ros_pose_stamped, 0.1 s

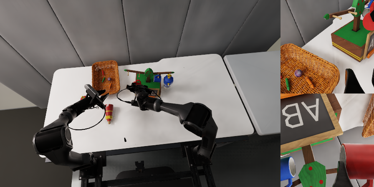R 393 8 183, 76 11 -64, 15 93 33, 44. L 354 193 197, 64 -66 -39, -75 -65 -11, 24. Camera -80 21 982, 47 -3 -88, -9 -100 -1
right_pose: {position: {x: 0.3935, y: 0.0082, z: 0.1833}, orientation: {x: 0.138, y: 0.896, z: 0.122, w: 0.405}}
right_gripper: {position: 0.0436}
left_pose: {position: {x: 0.3536, y: 0.1933, z: 0.1974}, orientation: {x: 0.744, y: -0.373, z: 0.522, w: 0.185}}
left_gripper: {position: 0.0242}

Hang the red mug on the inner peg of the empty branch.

right_pose: {position: {x: 0.4246, y: 0.0000, z: 0.1658}, orientation: {x: 0.059, y: 0.864, z: -0.030, w: 0.500}}
right_gripper: {position: 0.0308}
left_pose: {position: {x: 0.3536, y: 0.1933, z: 0.1974}, orientation: {x: 0.745, y: -0.372, z: 0.522, w: 0.185}}
left_gripper: {position: 0.0238}
